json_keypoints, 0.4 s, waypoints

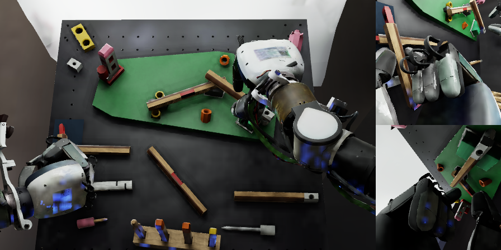R 508 -100 93, 8 73 -68, -100 8 -4, 19, tips 41 93 65, 42 48 70, 23 74 2, 36 73 -13, 47 71 -29. L 430 204 44, 49 5 -87, 9 -100 -1, 13, tips 35 -90 74, 32 -49 76, 25 -73 17, 41 -70 5, 56 -67 -8. Camera 153 -24 854, 38 1 -93, -4 -100 -3
{"right": {"points": [498.5, -187.6, 175.3, 527.4, -101.9, 94.2, 488.8, -98.9, 92.8], "thumb": [40.7, 92.8, 65.0], "index": [42.5, 48.2, 70.1], "middle": [22.6, 74.1, 1.8], "ring": [35.9, 73.0, -13.0], "little": [47.3, 70.8, -28.9]}, "left": {"points": [370.6, 197.8, 147.9, 431.5, 188.0, 43.7, 428.5, 220.4, 43.9], "thumb": [34.8, -90.2, 74.1], "index": [32.2, -49.3, 76.2], "middle": [25.5, -73.1, 16.8], "ring": [40.8, -69.8, 4.8], "little": [56.3, -66.7, -7.6]}}

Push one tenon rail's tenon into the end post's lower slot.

{"right": {"points": [500.3, -171.6, 185.8, 503.2, -87.6, 97.0, 460.0, -103.6, 92.6], "index": [42.5, 47.8, 70.3]}, "left": {"points": [370.5, 198.1, 147.8, 431.0, 194.4, 43.7, 429.2, 214.3, 43.8]}}
